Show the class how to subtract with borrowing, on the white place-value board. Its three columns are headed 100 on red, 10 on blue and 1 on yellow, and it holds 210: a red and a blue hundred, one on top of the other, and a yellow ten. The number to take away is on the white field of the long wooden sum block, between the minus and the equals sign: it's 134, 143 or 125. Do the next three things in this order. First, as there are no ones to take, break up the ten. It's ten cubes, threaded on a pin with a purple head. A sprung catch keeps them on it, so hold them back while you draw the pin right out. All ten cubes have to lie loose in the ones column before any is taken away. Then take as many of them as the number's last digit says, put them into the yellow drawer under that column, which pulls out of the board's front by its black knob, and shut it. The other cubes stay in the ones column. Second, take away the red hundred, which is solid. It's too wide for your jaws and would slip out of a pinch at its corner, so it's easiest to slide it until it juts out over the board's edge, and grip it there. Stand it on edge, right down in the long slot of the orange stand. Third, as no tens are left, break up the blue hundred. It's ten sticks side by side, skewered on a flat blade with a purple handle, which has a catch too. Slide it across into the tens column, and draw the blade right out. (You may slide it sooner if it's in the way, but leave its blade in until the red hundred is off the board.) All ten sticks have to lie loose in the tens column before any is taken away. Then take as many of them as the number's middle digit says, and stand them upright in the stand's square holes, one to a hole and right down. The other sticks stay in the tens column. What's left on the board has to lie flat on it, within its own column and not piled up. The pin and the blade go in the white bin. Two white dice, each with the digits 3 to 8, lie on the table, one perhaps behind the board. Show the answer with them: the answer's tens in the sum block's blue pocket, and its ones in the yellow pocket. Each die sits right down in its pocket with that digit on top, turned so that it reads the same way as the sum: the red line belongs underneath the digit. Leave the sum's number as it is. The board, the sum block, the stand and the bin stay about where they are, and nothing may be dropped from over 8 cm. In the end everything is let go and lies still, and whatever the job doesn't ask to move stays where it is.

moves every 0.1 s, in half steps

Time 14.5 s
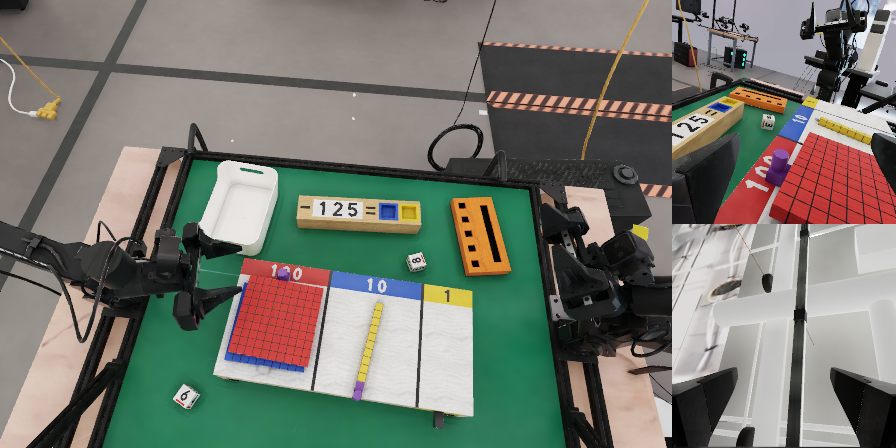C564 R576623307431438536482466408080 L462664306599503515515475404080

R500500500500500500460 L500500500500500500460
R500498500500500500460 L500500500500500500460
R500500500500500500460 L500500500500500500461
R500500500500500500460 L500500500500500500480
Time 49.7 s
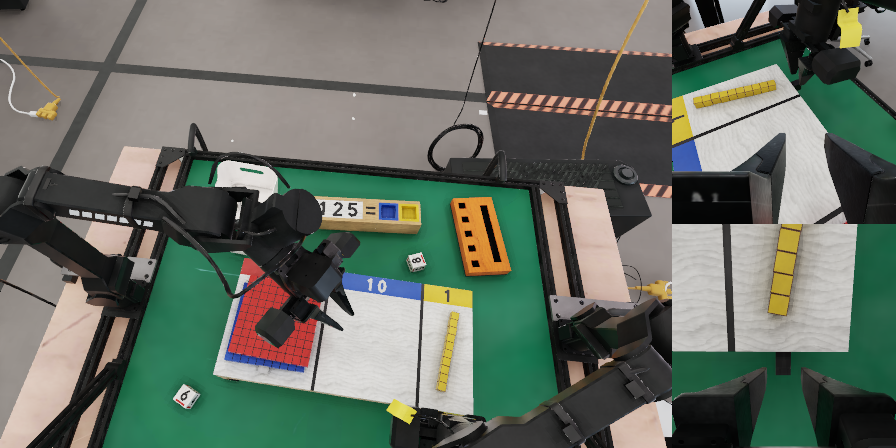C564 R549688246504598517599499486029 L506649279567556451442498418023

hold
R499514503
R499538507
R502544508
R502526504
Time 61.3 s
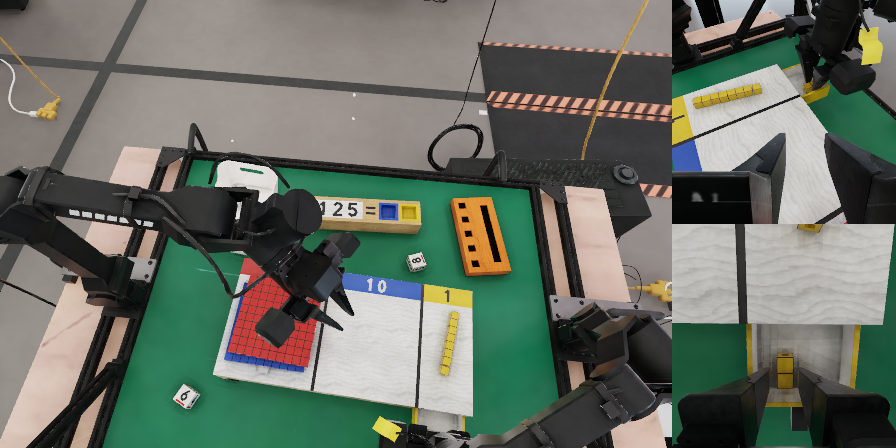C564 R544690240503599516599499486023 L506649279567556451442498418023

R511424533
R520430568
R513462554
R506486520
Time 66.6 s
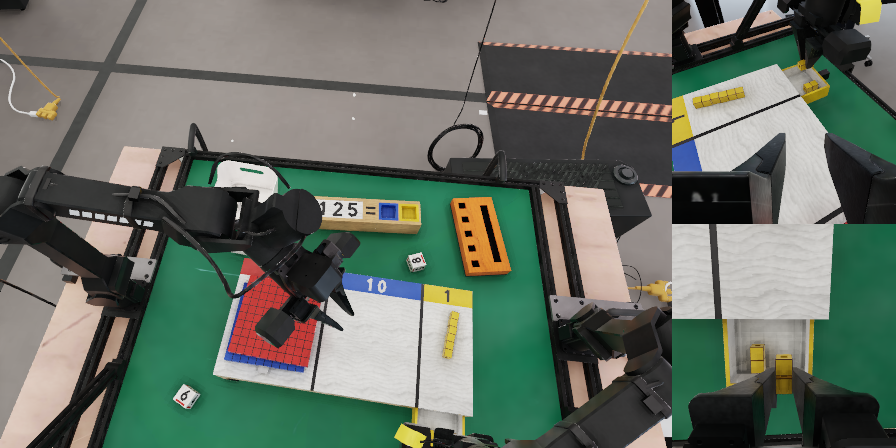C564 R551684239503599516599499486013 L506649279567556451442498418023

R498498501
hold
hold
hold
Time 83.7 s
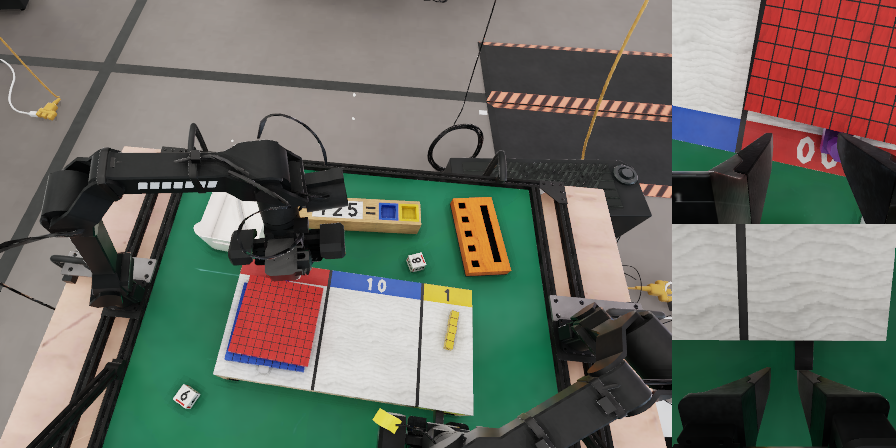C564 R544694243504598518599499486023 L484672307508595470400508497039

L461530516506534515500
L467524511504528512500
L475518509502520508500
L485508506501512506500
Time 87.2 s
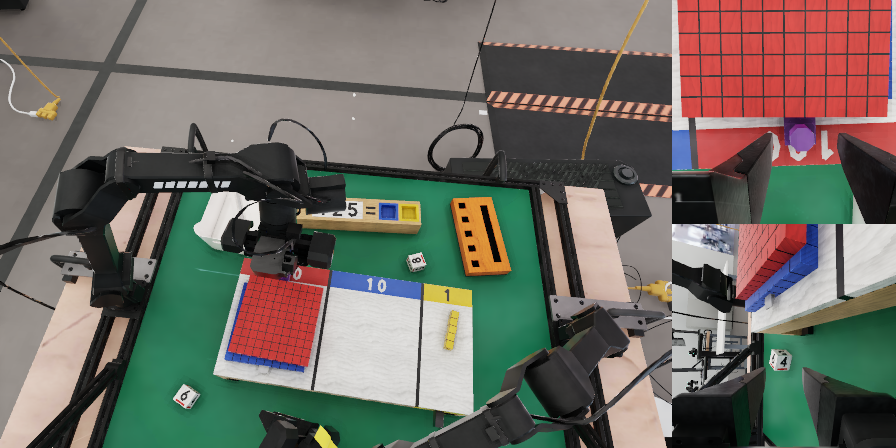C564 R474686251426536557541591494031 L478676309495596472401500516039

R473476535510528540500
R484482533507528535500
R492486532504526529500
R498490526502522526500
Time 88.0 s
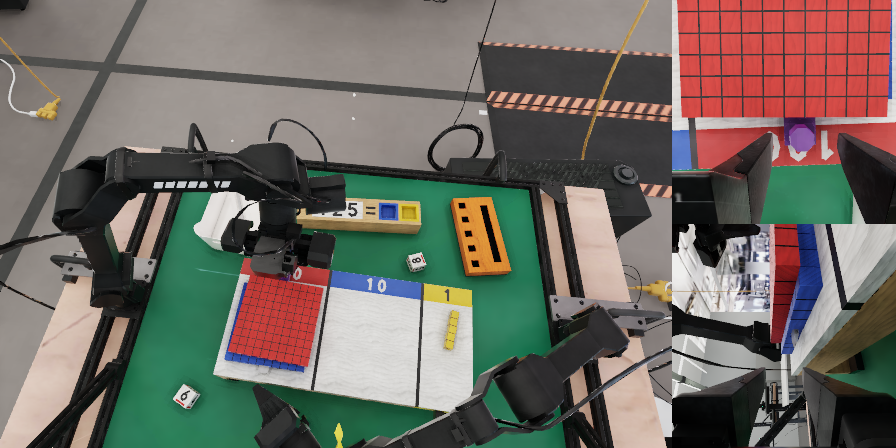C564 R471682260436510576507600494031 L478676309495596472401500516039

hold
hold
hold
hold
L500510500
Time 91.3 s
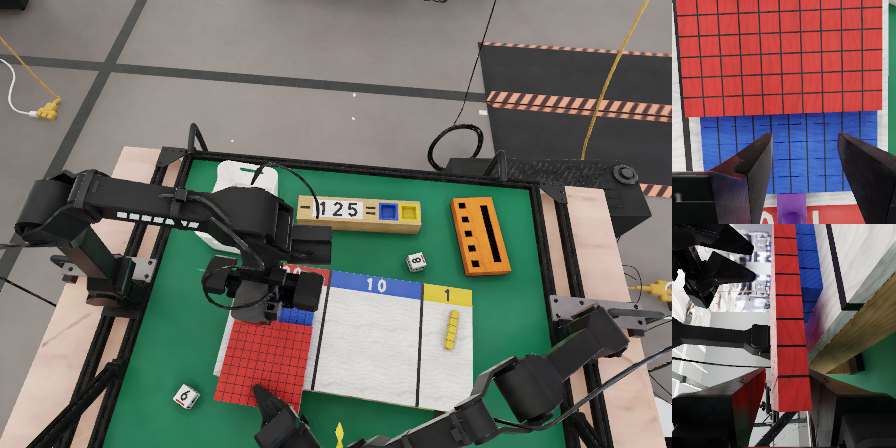C564 R471682260436509577508600494031 L473674291495596472401500516039

L512498514493484495500
L526496527487468489500
L537492544480450483500
L542486562474438480500
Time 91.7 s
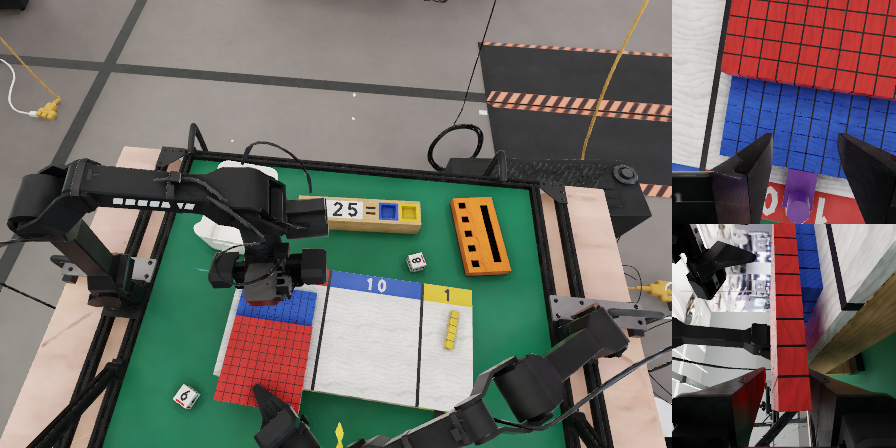C564 R471682260436509577508600494031 L478674298512593464401508490039

L545478580470430477500
L543470595465424473500
L535464608462422471500
L522456618458424468500
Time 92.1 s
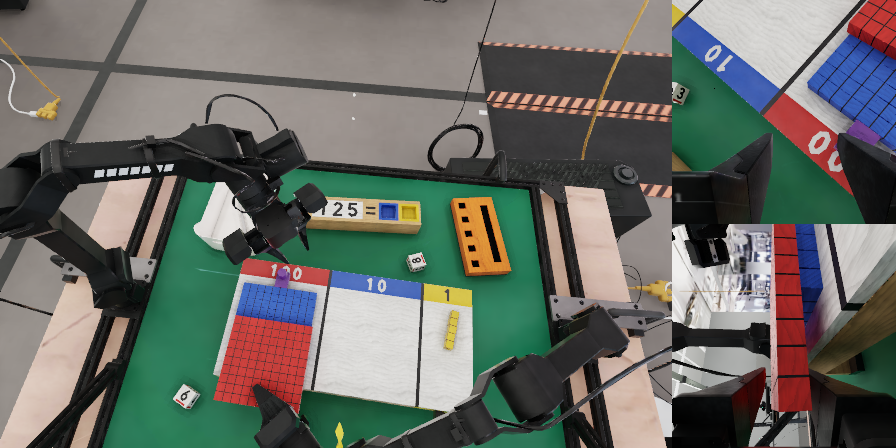C564 R471682260436509577508600494031 L486668317549577460423516438039

L506448622459430465500
L489444621461436464500
L473444616463442465500
L460448605469450467500
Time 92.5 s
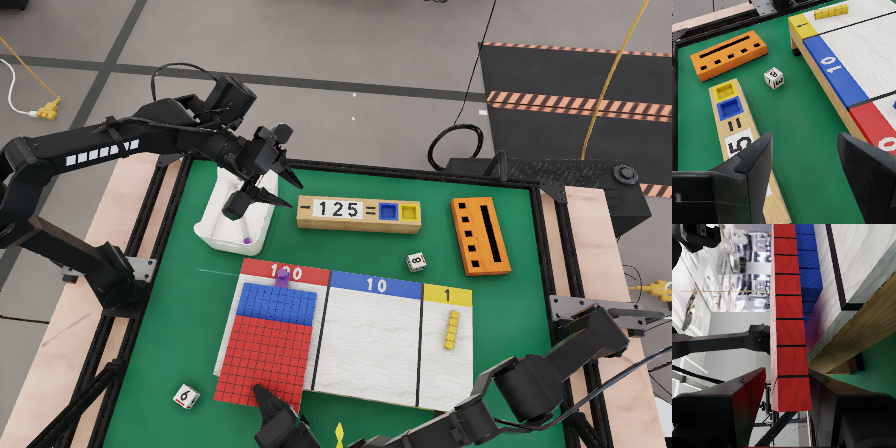C564 R471682260436509577508600494031 L483658341581552473463510408039

L454452588472460469500
L452458571477468474500
L456466553483474477500
L463474538489482483500
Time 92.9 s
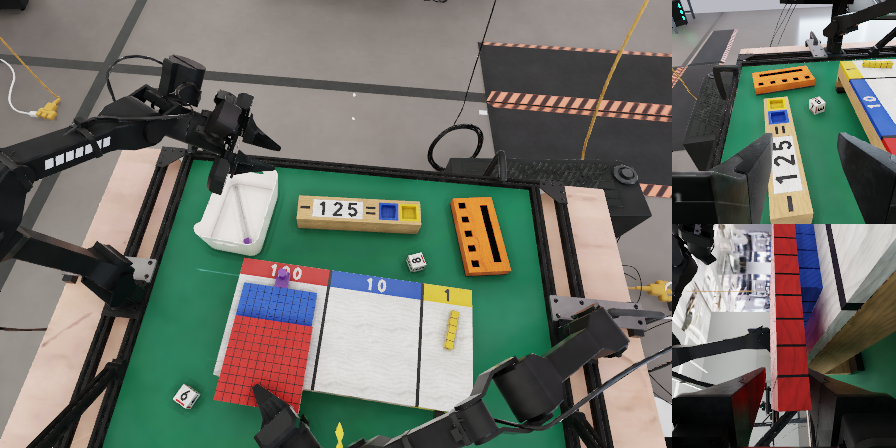C564 R471682260436509576508600494031 L475650354593534487486500401039

L477484521493490490500
L492494506
hold
hold
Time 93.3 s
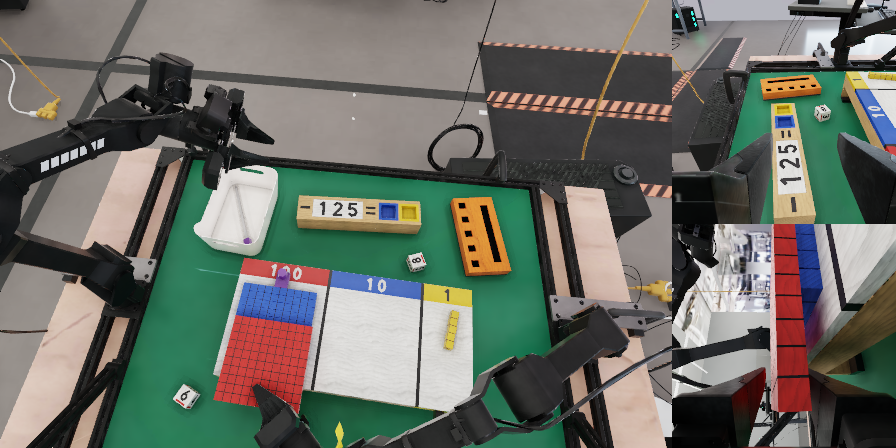C564 R471682260436509577508600494031 L473649356595530489489498401039

hold
hold
R499500498500500500468
R502502499500500500468
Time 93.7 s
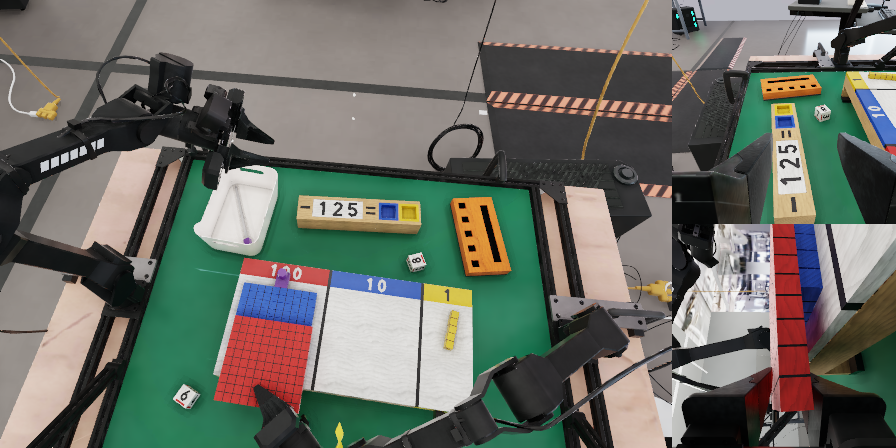C564 R471682260436509577507600494018 L473649356595530489489499401039

R500498500498500501481
R500502500499500498485
R500500500500500500485
R500502500500500500485
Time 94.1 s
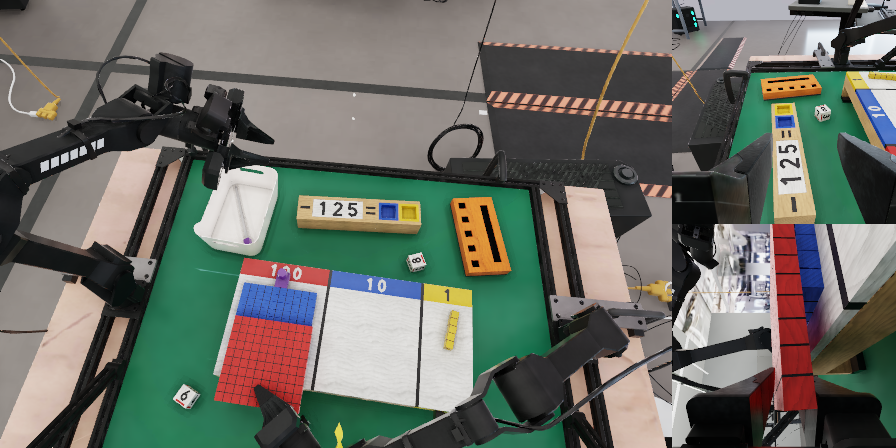C564 R471681260436510577507600493015 L473649356595530489489499401039

hold
hold
hold
hold
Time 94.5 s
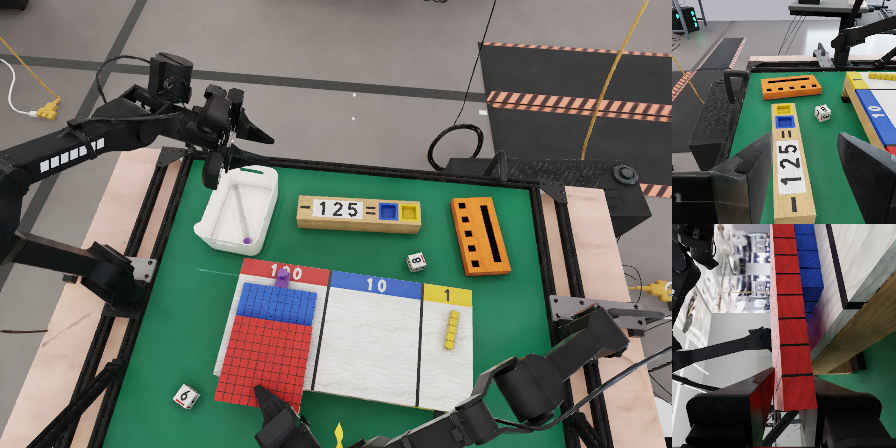C564 R471681260437510577507600493015 L473649356595530489489499401039

R500486500
R500472500
R532454522490506507490
R561436542479512516490
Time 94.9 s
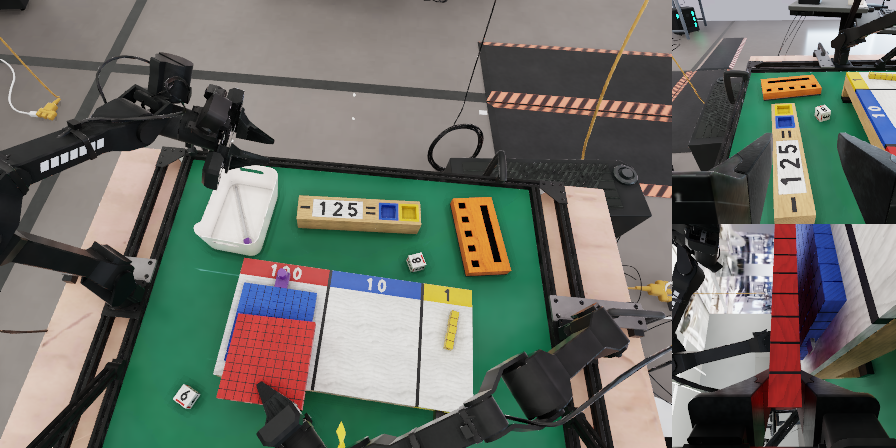C564 R475676262438512577506599490014 L473649356595530489489499401039

R577434552472516519490
R576432555471516522490
R577432552472516519490
R577432552472516519490
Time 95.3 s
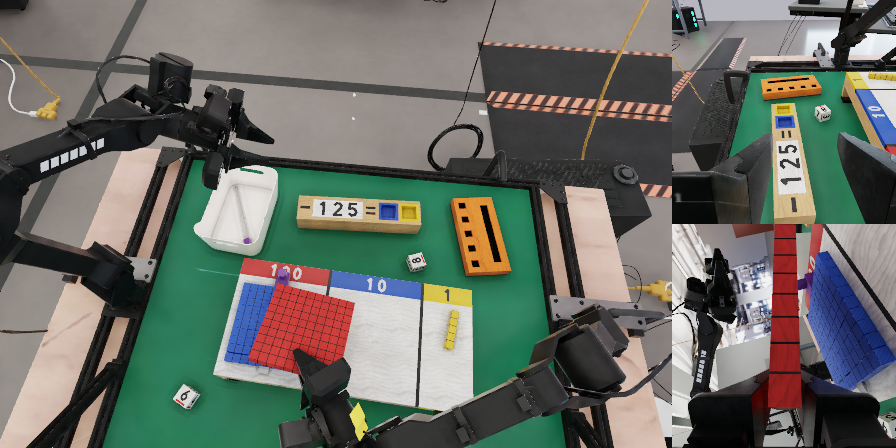C564 R490663272445520581490595470014 L473649356595530489489499401039

R577430552472516519490
R577432552473516521490
R575434551472516519490
R575434551472516519490
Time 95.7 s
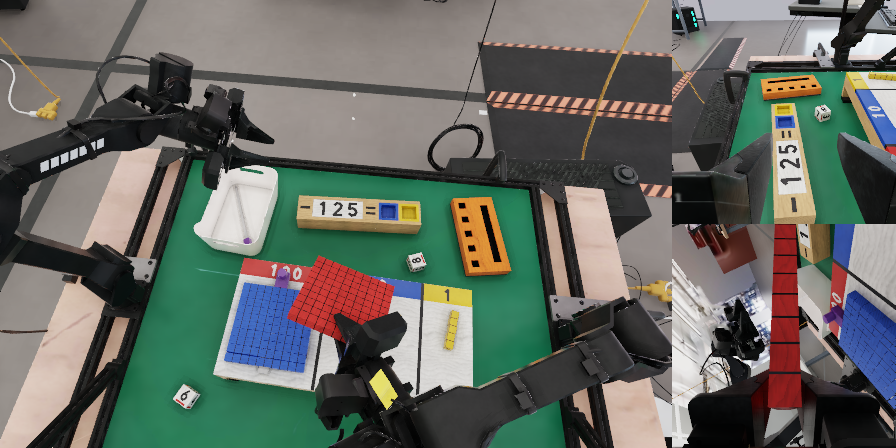C564 R505649283452529583474585455014 L473649356595530489489499401039

R545458530482508514490
R515484510494502506490
hold
hold
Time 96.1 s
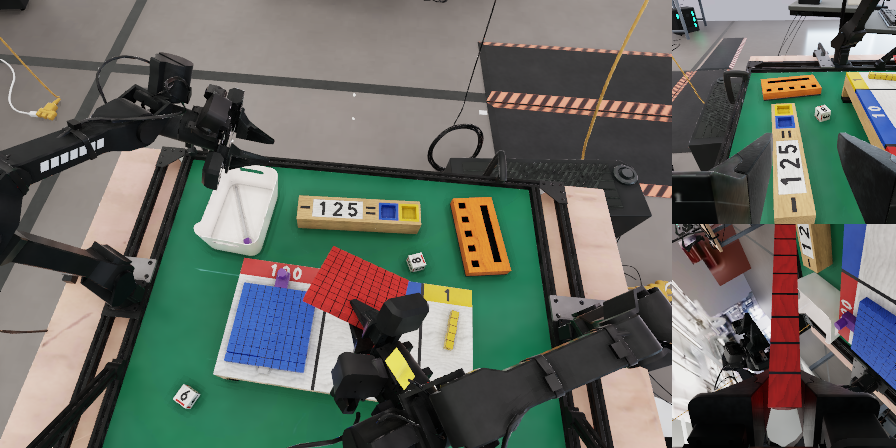C564 R508646285453532582471582451014 L473649356595530489489499401039

R501496502
R502496499
hold
hold
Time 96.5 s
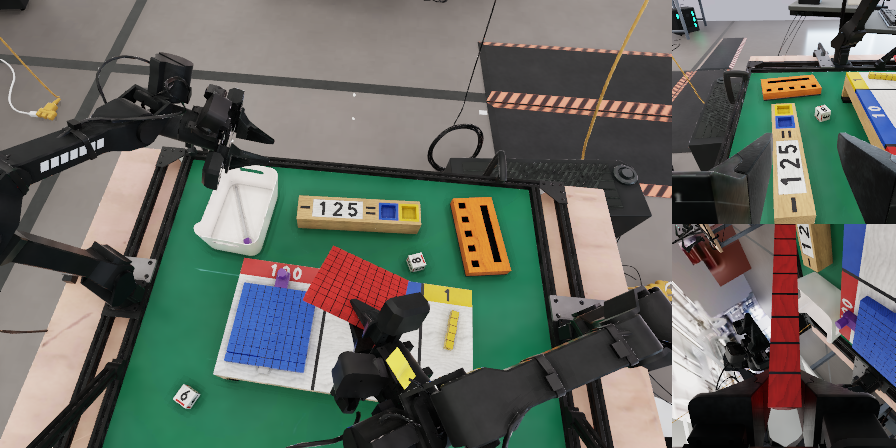C564 R508645285453532582470582451014 L473649356595530489489499401039

hold
hold
R503500510498502501490
R512500535493508504490
R527504576485516506490
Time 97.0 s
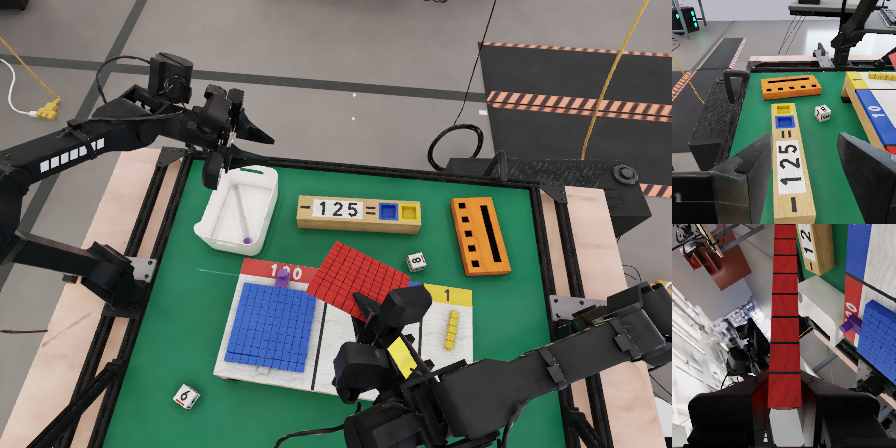C564 R510645290456534583467580450014 L473649356595530489489499401039

R546506609474524511490
R568512632466528513490
R589518643464534517490
R613522644460540523490
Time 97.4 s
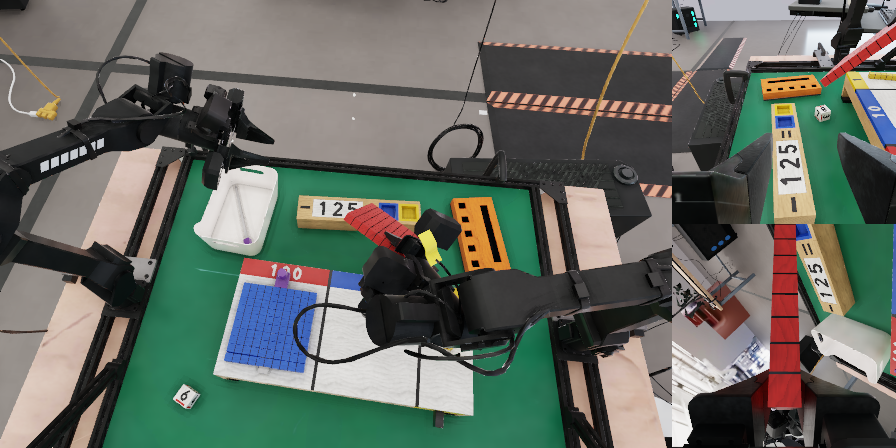C564 R525647316469549582447563443014 L473649356595530489489499401039

R634530637460544528490
R649538623460546535490
R657544600463546538490
R657548575465546541490
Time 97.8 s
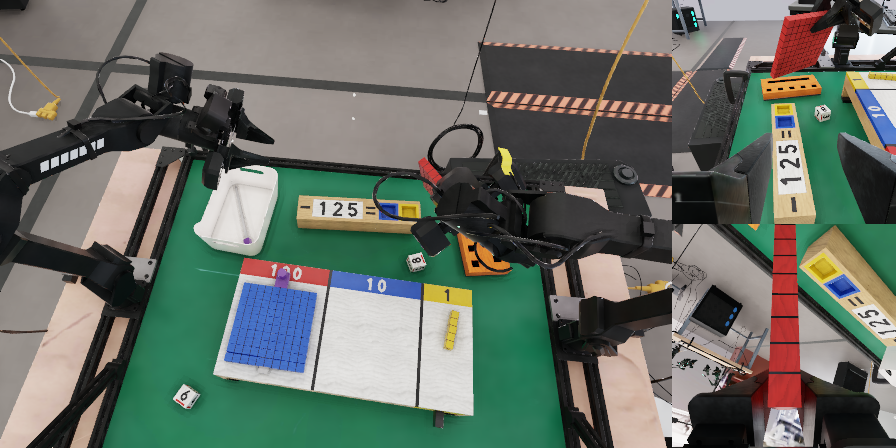C564 R555653340481564575418532453014 L473649356595530489489499401039

R652552551468546542490
R640556530472542542490
R625556513479540541490
R605552501483536536490
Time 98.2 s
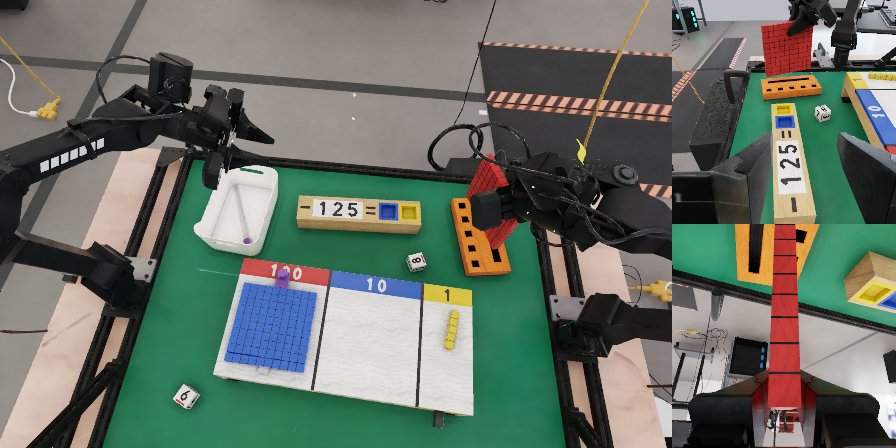C564 R582664345484572568403499477014 L473649356595530489489499401039

R583548494486530533490
R562540492490524528490
R544532493493518522490
R524518494496512514490
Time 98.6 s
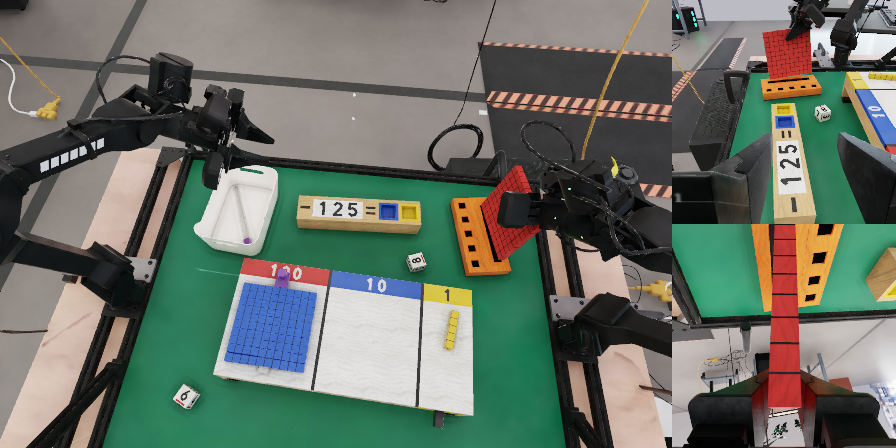C564 R594671344482573566402481494014 L473649356595530489489499401039

R507506496498504505490
hold
hold
hold
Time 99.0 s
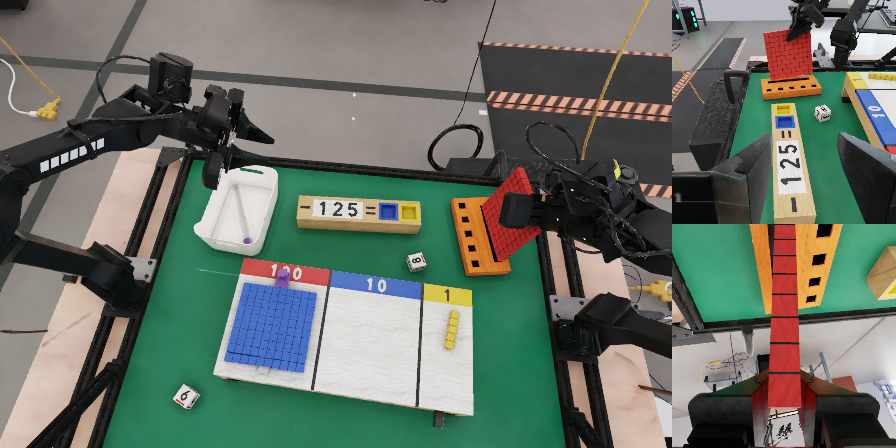C564 R594671344481573566402479495014 L473649356595530489489499401039

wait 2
R499512503
R499526503
R500520500
R507508501
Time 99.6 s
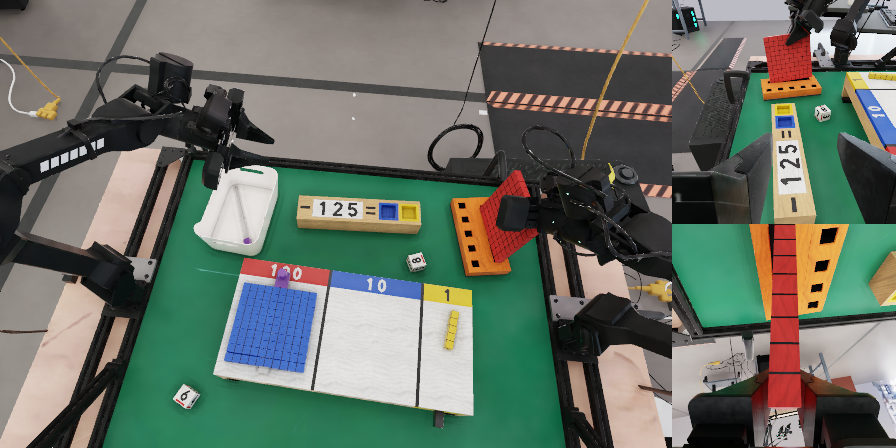C564 R595674344481573566402479495014 L473649356595530489489499401039

R514504501
R500504500499500489490
R484504499501498481490
R479500500502500478490
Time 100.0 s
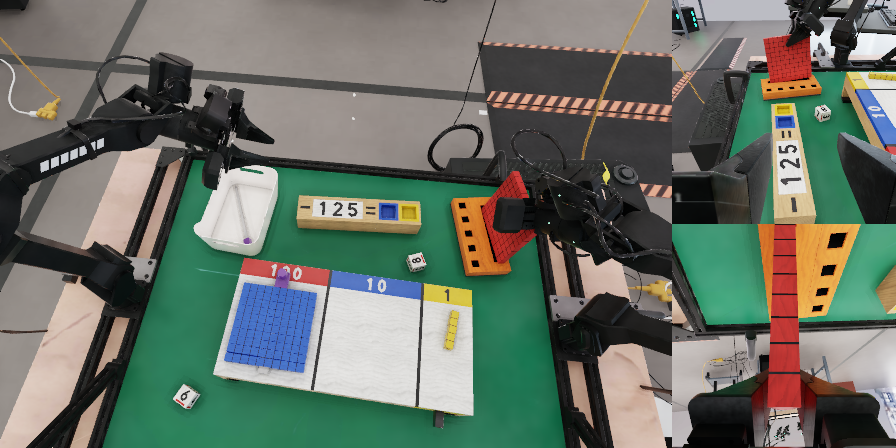C564 R594675344486574566401487494014 L473649356595530489489499401039

R487502500501500486490
R487500500501500488490
R488502502500500487490
R485500501501500488490
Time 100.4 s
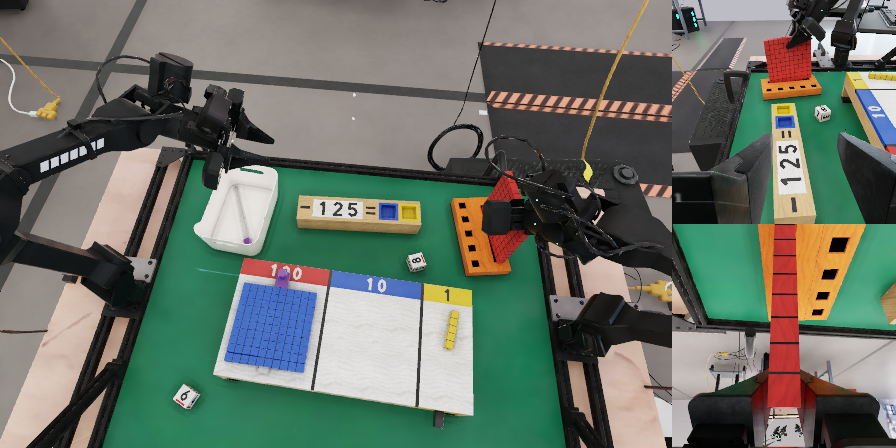C564 R591675344493574566400496493014 L473649356595530489489499401039

R489502501502500490490
R492500506501500493490
R497500511
R499500512
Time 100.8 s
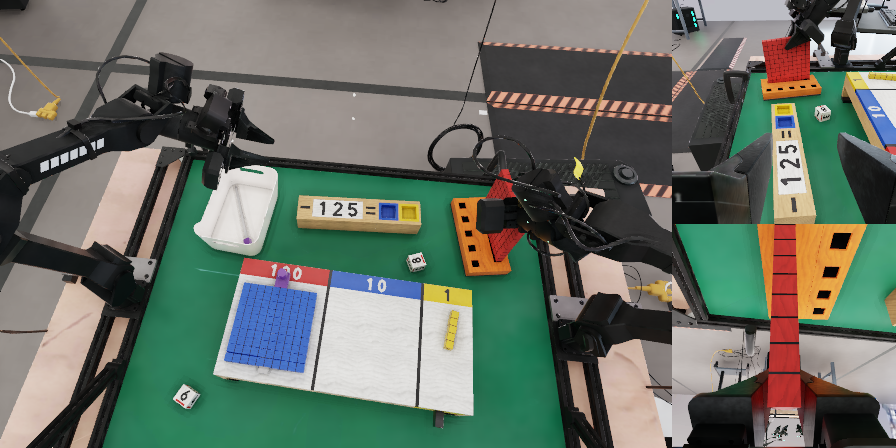C564 R590675346497574567400501494014 L473649356595530489489499401039

R499500507
R498500501503500501490
R498502496
R501506493504500500490
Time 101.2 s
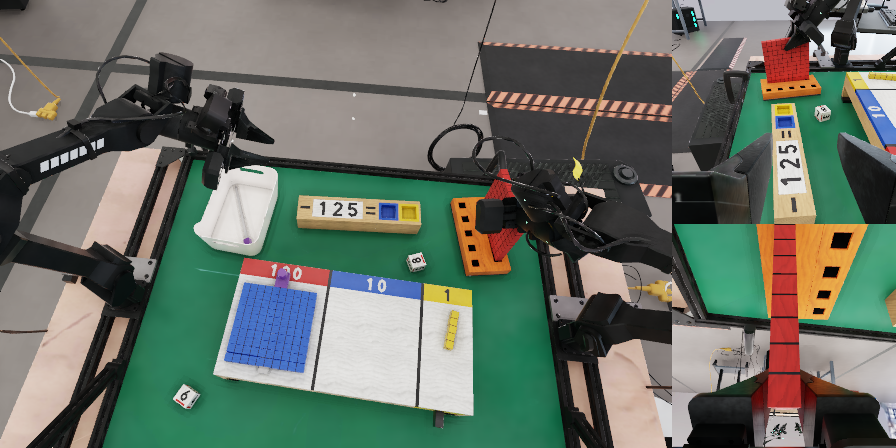C564 R590675346496574567400501493014 L473649356595530489489499401039

R502506495505500502490
R500504496
R500504496504500500490
R500504496507502501490
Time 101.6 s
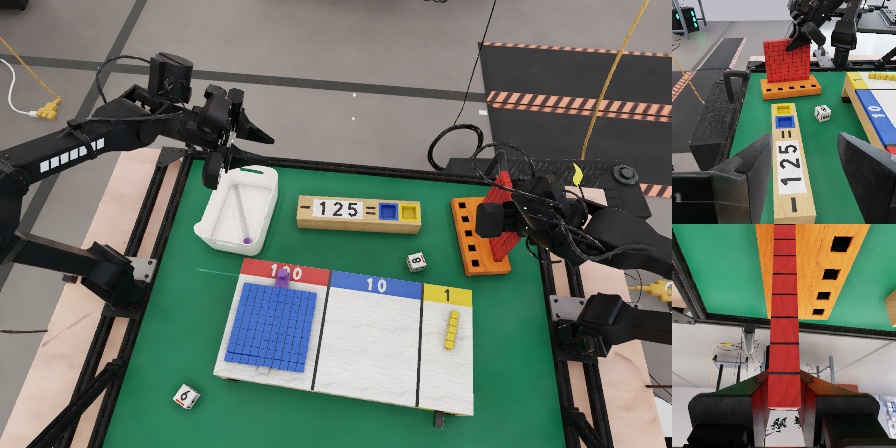C564 R590676345496572570400501493014 L473649356595530489489499401039

R501508493
R502504495504500500490
R502504495
R500506496504500500490
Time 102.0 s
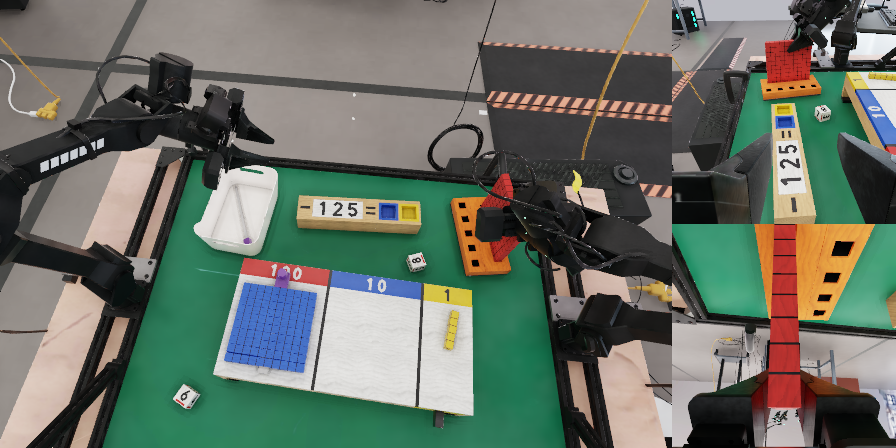C564 R590677343496569572400501493014 L473649356595530489489499401039

R500504496
R500502496
hold
hold
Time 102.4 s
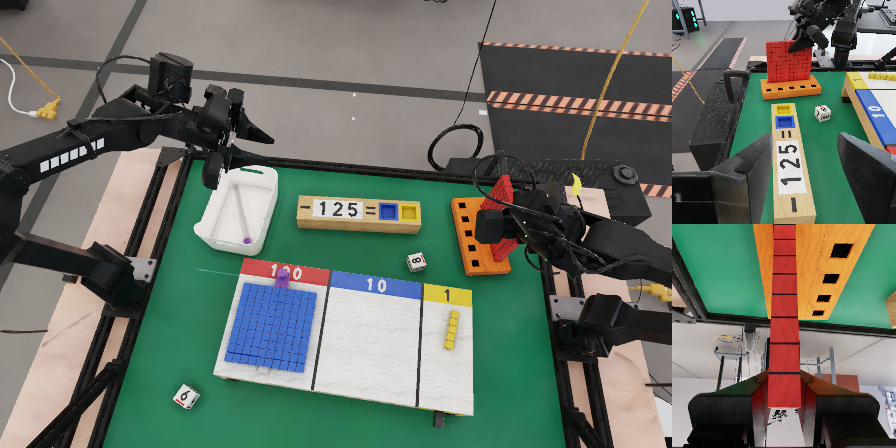C564 R590677343496568573400501494014 L473649356595530489489499401039

hold
R500506500
R500518500
R500520500
R499512498
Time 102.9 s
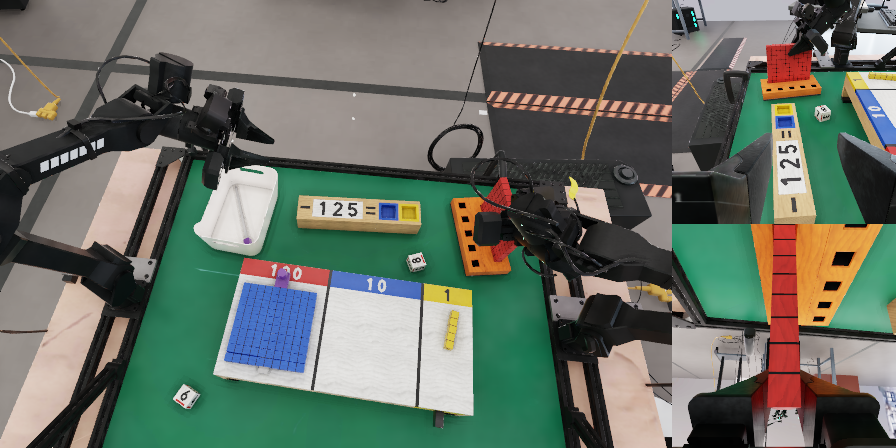C564 R590680343496568573400501494014 L473649356595530489489499401039

hold
hold
R502504499
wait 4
L502502492501502502500
L513516468499502507500
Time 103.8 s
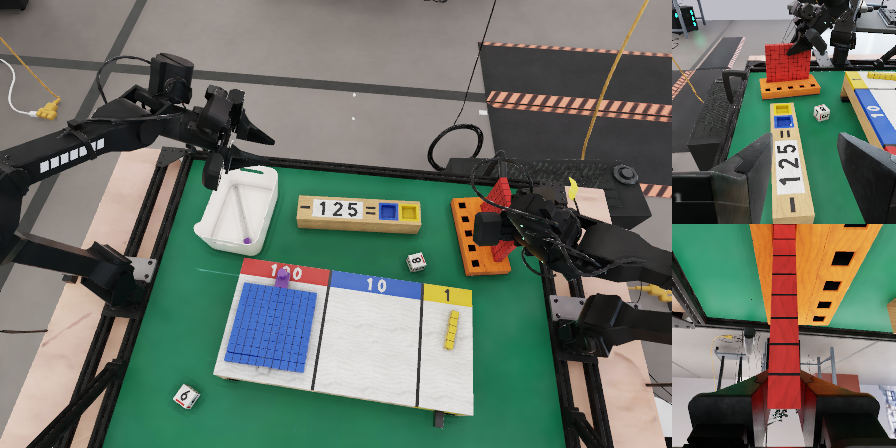C564 R590680343496568574400501494014 L474649354594531488488499401039

L524536438498502513500
L529554410496502518500
L524564392497502520500
L514570382500502521500
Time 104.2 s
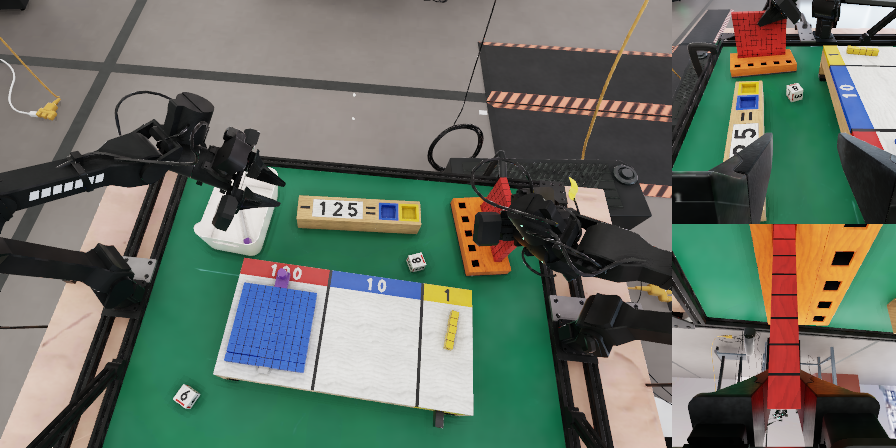C564 R590680343496568574400501494014 L478660336589543486486496401039

L501574382501500520500
L489570390503498519500
L482564406503498514500
L478554424503498510500
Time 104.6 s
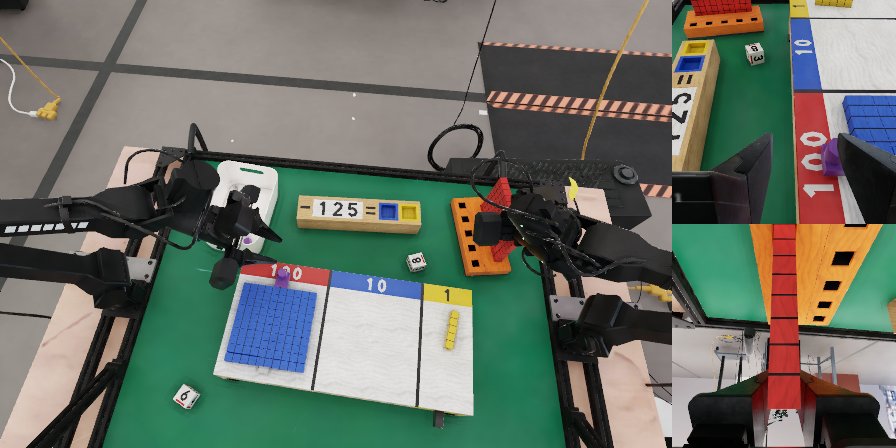C564 R590680343496568574400501494014 L476673315583554487487497401039

L478542446504498507500
L485528467
L493510488
L499504498
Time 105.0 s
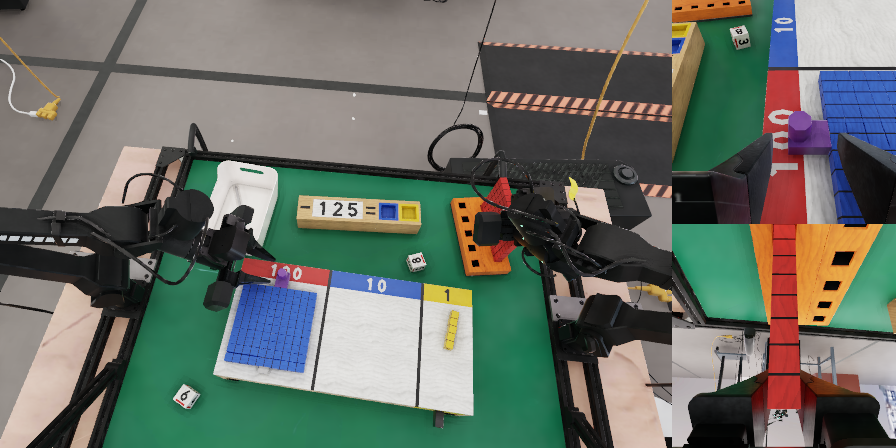C564 R590680343496568574400500494014 L473677309582556489487499401039

hold
hold
hold
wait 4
L513508500
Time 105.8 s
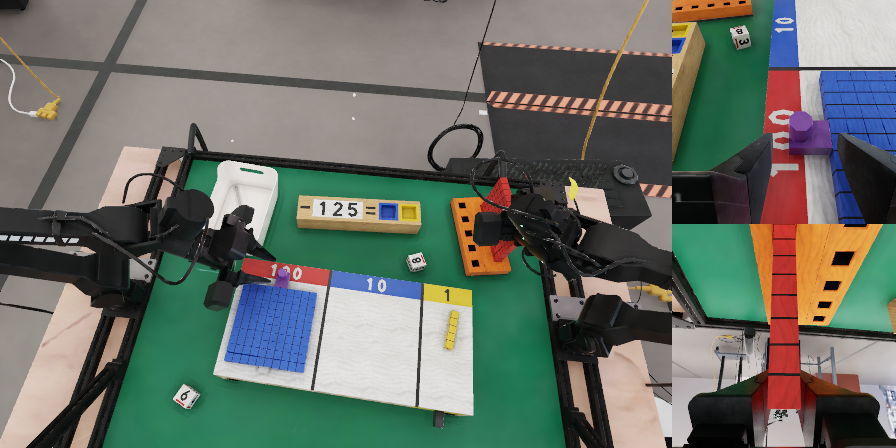C564 R590680343496568574400500494014 L474678309582556489487499401039

L537522496
L545524494
L526512498
L507504501
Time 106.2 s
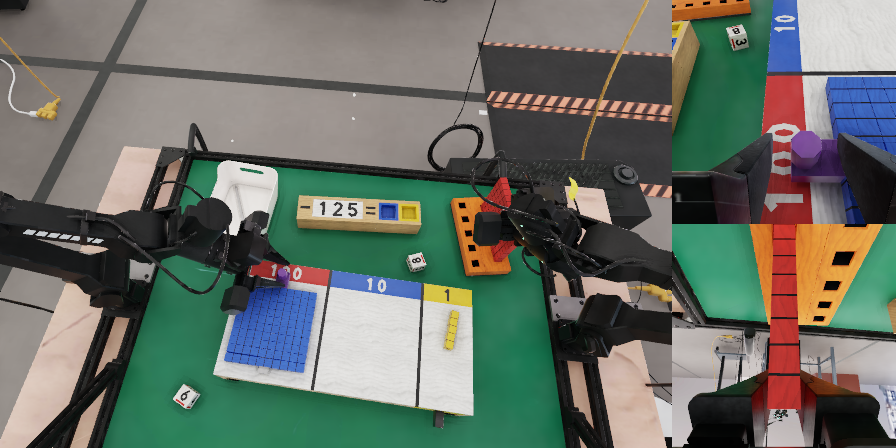C564 R590680343496568574400500494014 L479681308582556489487499401039

hold
hold
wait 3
L500500500500500500460
L499500498500500500460
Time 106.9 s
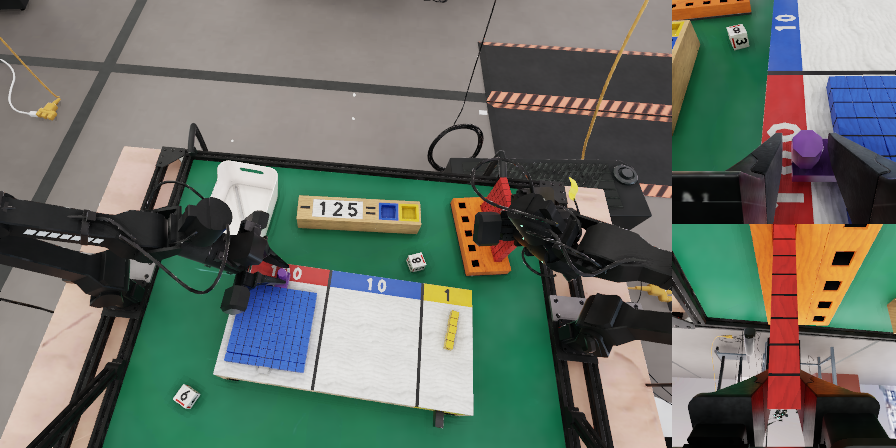C564 R590680343496568574400500494014 L479681309582556489488499401027

L500498500499500498473
L500500500500500500485
L500500500500500500485
L500498500500500500485
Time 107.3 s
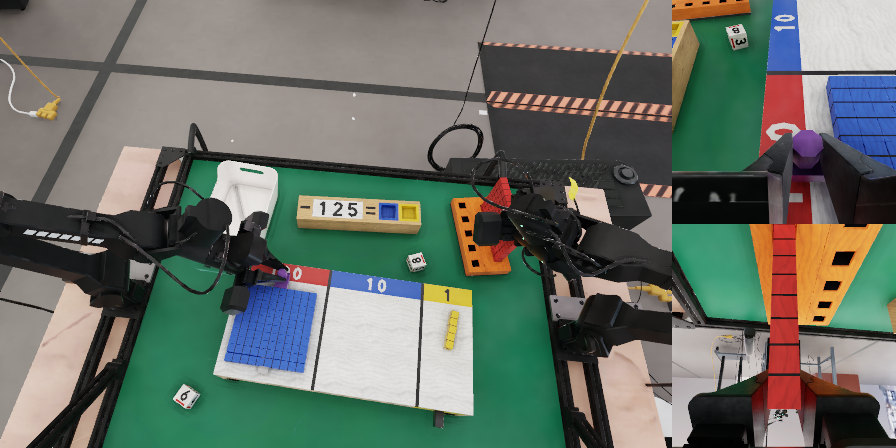C564 R590680343496568574400500494014 L479681308582556489487499401015

hold
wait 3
L500488500
L500476500
L500478500
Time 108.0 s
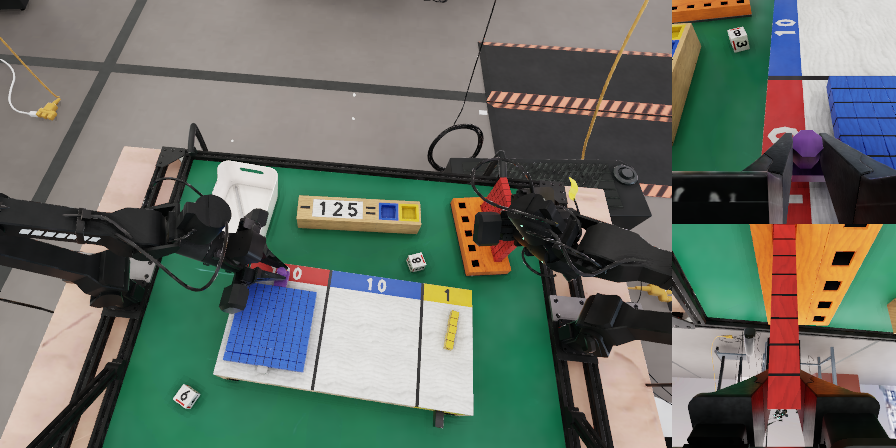C564 R590680343496568574400500494014 L479679309582556489488499401015

L500490500
hold
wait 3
L509494500
L526490498
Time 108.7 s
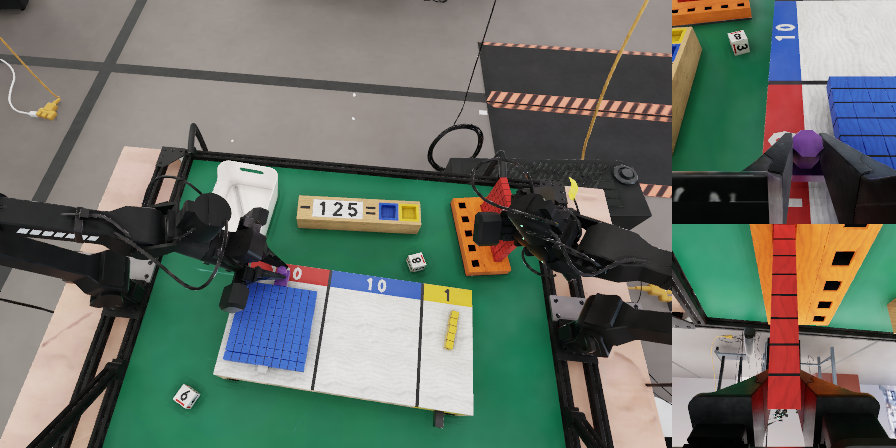C564 R590680343496568574400500494014 L480678308582556489487499401015

L552480500
L579474499
L597476496
L611484491
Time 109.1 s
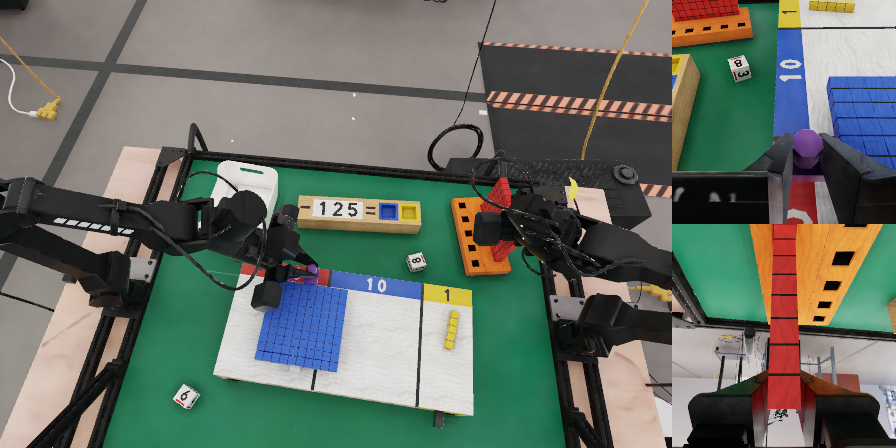C564 R590680343496568574400500494014 L497674308582556489487499401015

L617494486
L617504481
L608512481
L593516480
